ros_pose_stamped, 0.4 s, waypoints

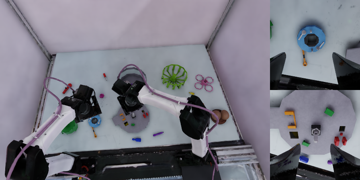R 253 7 97, 24 12 -96, 43 -90 -1, 51. L 240 235 90, 34 10 -94, 31 -95 2, 84. Camera -91 5 923, 49 -2 -87, -7 -100 -1
right_pose: {position: {x: 0.2526, y: 0.0066, z: 0.0974}, orientation: {x: -0.967, y: -0.217, z: -0.130, w: 0.032}}
right_gripper: {position: 0.0506}
left_pose: {position: {x: 0.2404, y: 0.2346, z: 0.0900}, orientation: {x: -0.971, y: -0.158, z: -0.179, w: 0.020}}
left_gripper: {position: 0.0838}

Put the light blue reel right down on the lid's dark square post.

right_pose: {position: {x: 0.2519, y: 0.0065, z: 0.0915}, orientation: {x: -0.968, y: -0.218, z: -0.123, w: 0.028}}
right_gripper: {position: 0.0517}
left_pose: {position: {x: 0.2359, y: 0.2286, z: 0.0664}, orientation: {x: -0.973, y: -0.181, z: -0.140, w: 0.022}}
